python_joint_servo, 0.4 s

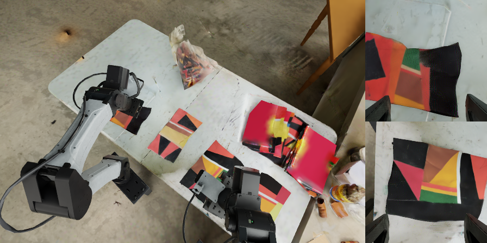R joints 34 66 51 -54 -15 -65, 183 -56 143, 15 41 -90, 96 16 23, 71. L joints 34 62 46 -47 -5 17, 207 386 136, 33 33 -89, 35 -91 -21, 70. Camera 63 -25 787, 31 29 -90, 68 -74 0
right.servo_j([0.592, 1.148, 0.886, -0.940, -0.255, -1.138])
right.gripper.move(0.071)
left.servo_j([0.590, 1.085, 0.806, -0.823, -0.090, 0.290])
left.gripper.move(0.070)

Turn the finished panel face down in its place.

right.servo_j([0.378, 1.234, 1.252, -1.333, -0.336, -1.404])
right.gripper.move(0.098)
left.servo_j([0.780, 1.110, 1.146, -1.154, 0.014, 0.503])
left.gripper.move(0.098)
